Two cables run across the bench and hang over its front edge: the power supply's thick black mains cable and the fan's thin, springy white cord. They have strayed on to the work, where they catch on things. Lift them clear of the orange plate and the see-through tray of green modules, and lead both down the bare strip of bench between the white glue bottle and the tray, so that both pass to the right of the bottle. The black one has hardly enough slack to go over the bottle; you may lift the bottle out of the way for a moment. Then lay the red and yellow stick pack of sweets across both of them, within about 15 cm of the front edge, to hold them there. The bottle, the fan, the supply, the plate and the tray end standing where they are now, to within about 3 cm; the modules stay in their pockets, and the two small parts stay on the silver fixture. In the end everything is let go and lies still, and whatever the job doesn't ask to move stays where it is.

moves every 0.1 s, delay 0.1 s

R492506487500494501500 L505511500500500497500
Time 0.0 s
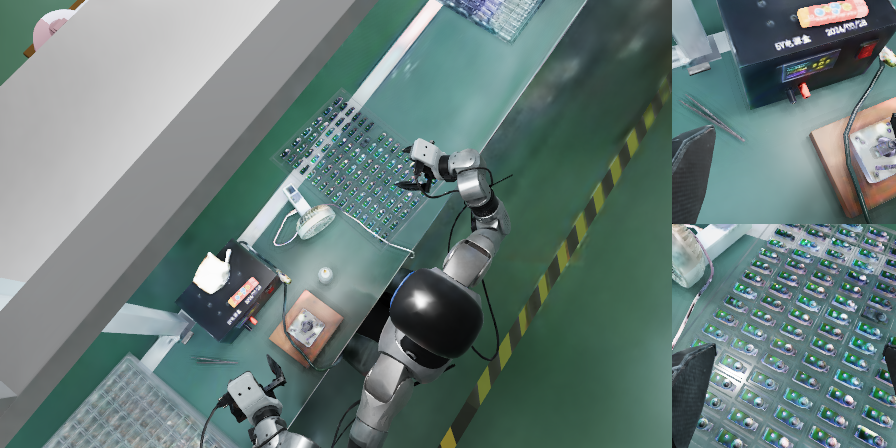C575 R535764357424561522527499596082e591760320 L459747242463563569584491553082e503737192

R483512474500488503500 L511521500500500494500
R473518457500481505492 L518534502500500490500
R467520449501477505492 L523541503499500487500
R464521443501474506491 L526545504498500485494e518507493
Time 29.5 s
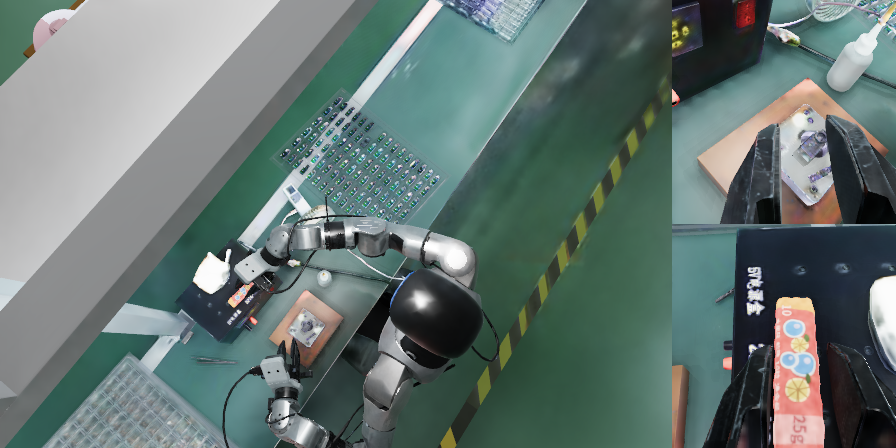C575 R443770280438551441430497571021e519741309 L476771255500544590595471514019e513757194

R501504499500499499494
R501504500500500498494
R501504500501500498494
R502503500501500499504
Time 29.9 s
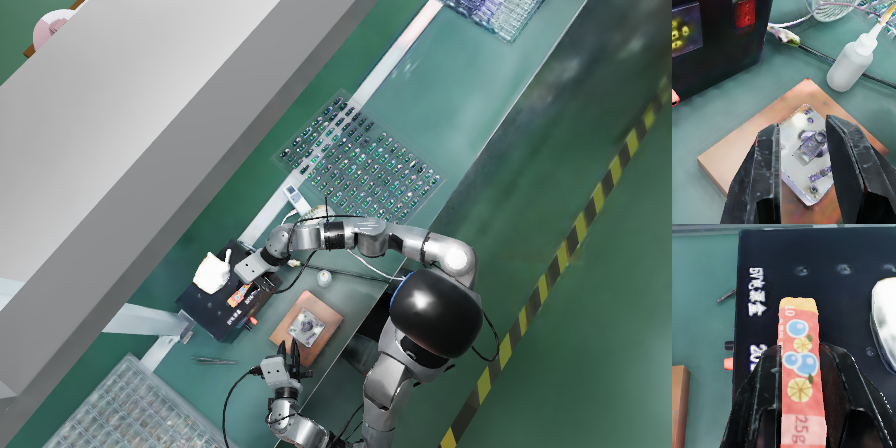C575 R443770279438551440429497571016e519741309 L476771255500544590595471514019e513757194

R501503500
R501503499
R501503501
R501503500
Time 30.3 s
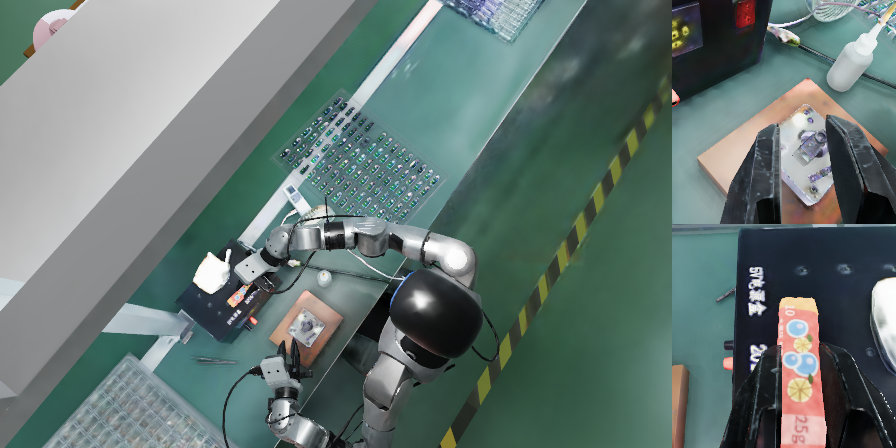C575 R443770279438551440429497571016e519741309 L476771255500544590595471514019e513757194

R501503500
R501503500
R501502500
R501502500500500499514
R501503500500500499514
R501502500500500499509
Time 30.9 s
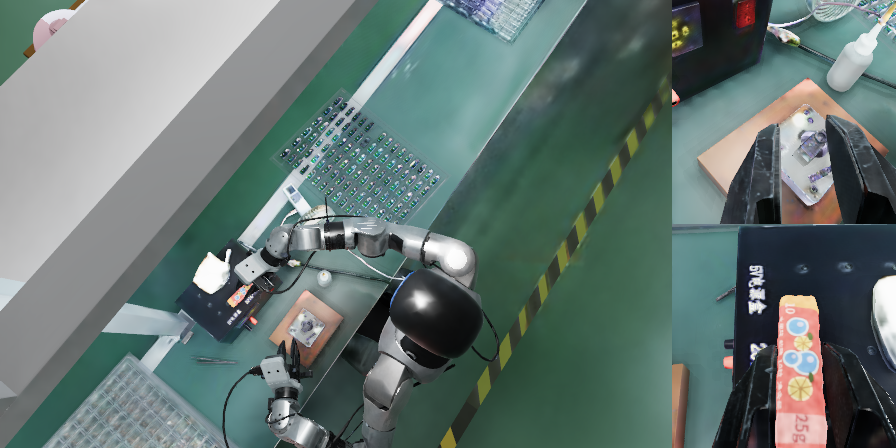C575 R443771279438552441429497571024e519741309 L476771255500544590595471514019e513757194

R499497500
R499497500
R499497500
R499499500
R499501500
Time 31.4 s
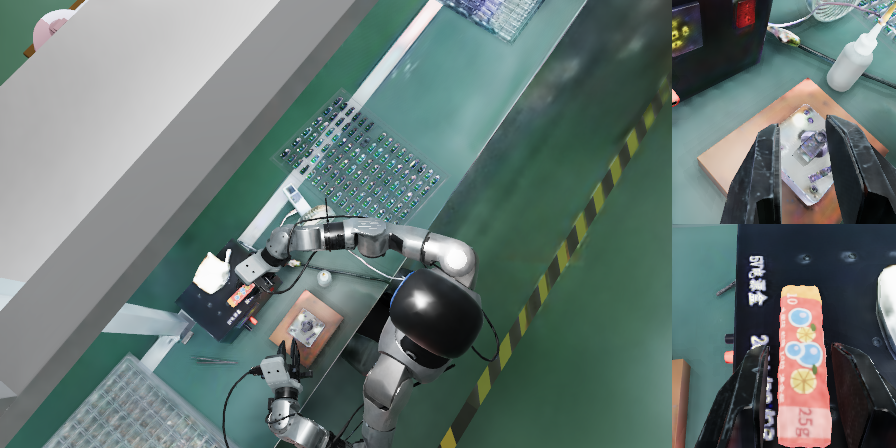C575 R444771280439552441430498571029e519741309 L476771255500544590595471514019e513757194

R499501500500500501480
R500501500500500500480
R500501500500500500488
R500501500500500500488
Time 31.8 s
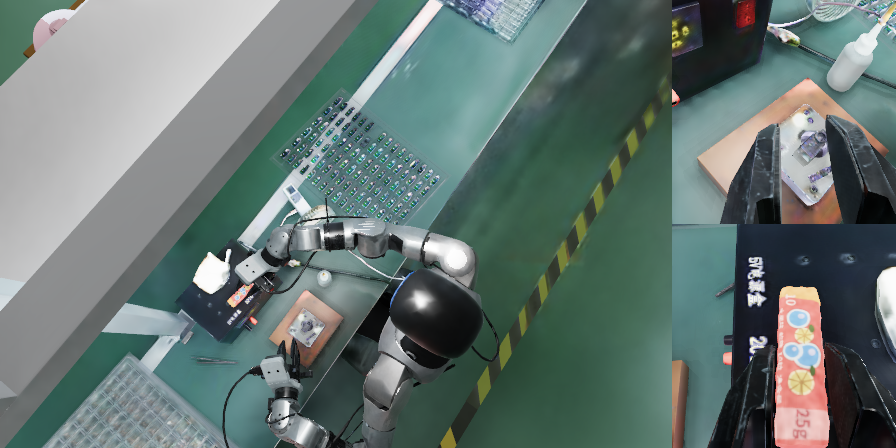C575 R443771280438552440429498571022e519741309 L476771255500544590595471514019e513757194

R500501500500500500488
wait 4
R503487502
R505474504499500500490
R517467509498499502490
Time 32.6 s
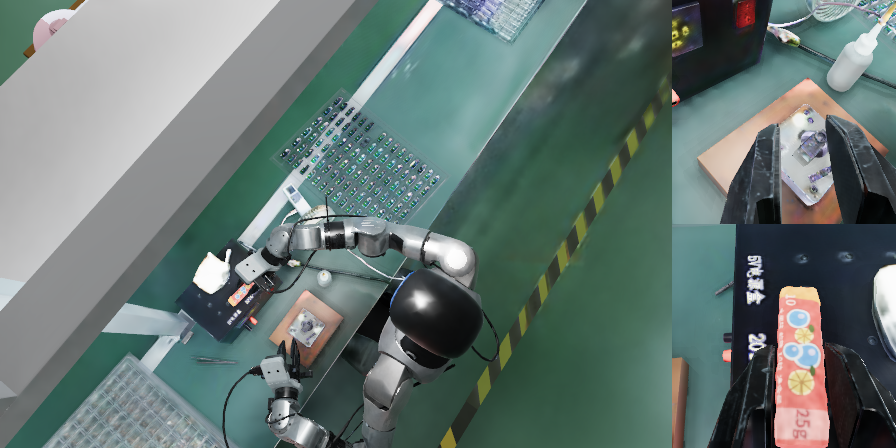C575 R444770281439553441430497571022e521741311 L476771255500544590595471514019e513757194

R528467514496499502490
R545474522496497503490
R556480527496497502490
R563483529497496503490
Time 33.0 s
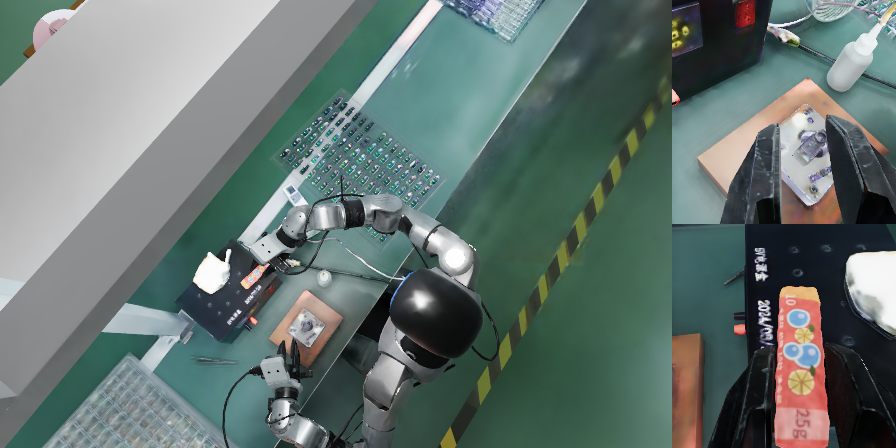C575 R455763291437552442431498572022e530743324 L476771255500544590595471514019e513757194

R565483527496495504490
R566488522496494504490
R565493517496494505490
R565498509497494506490
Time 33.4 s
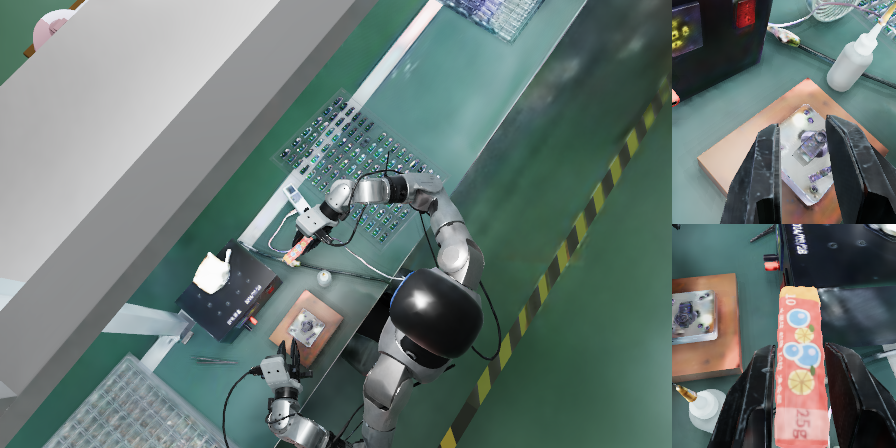C575 R479763304439551439430500571022e553746336 L476771255500544590595471514019e513757194

R564502506498494506490
R555510497499494506490
R545516491501494506490
R528526484504495504490
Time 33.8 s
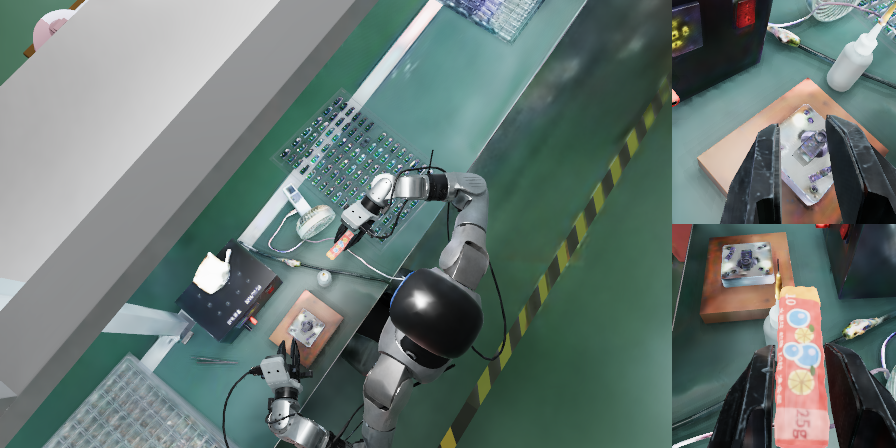C575 R502769306442548435426502567022e575747336 L476771255500544590595471514019e513757194

R515533482506495502490
R506536481505497500490
R505538484503498499490
R503534491
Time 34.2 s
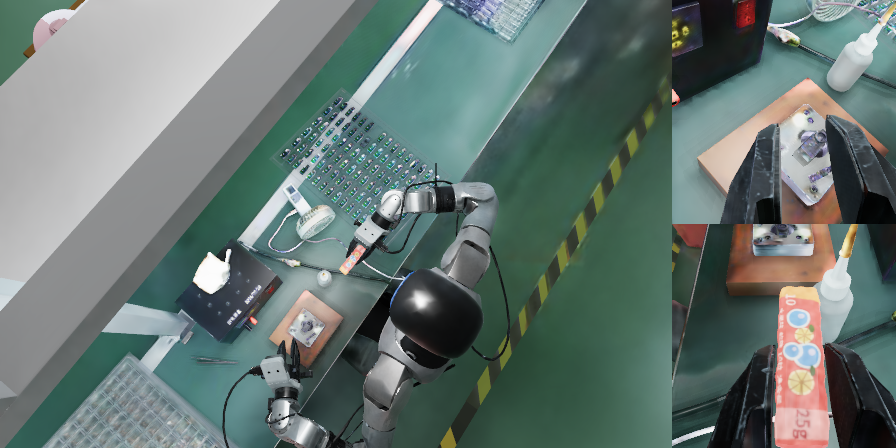C575 R508781299444550434423498563022e581752332 L476771255500544590595471514019e513757194

R501531496
R502528500
R503527501
R504526501
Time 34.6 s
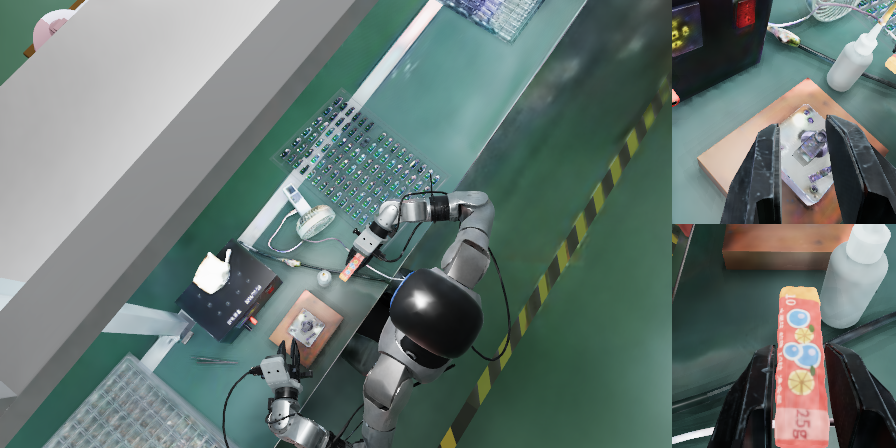C575 R507791297445551434422497563023e580757329 L476771255500544590595471514019e513757194

R504526501
R504517501
R504508500
R504502499
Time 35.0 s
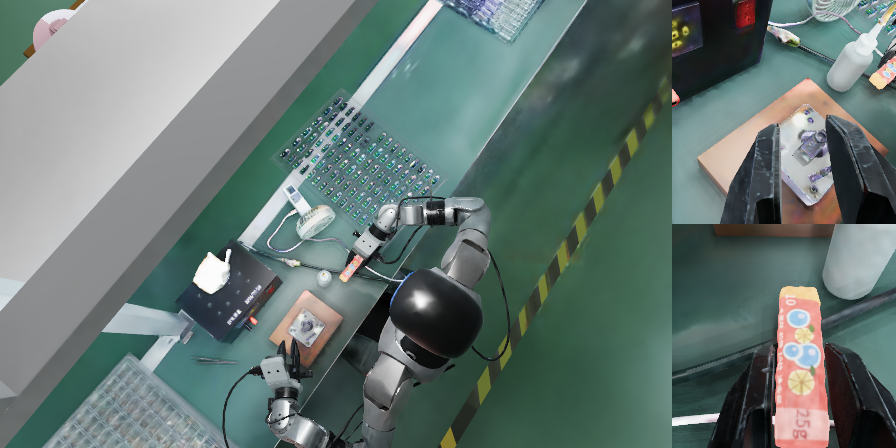C575 R508798298445551434422496563023e579760327 L476771255500544590595471514019e513757194

R503501499
R503501499
R503501499
R502501499
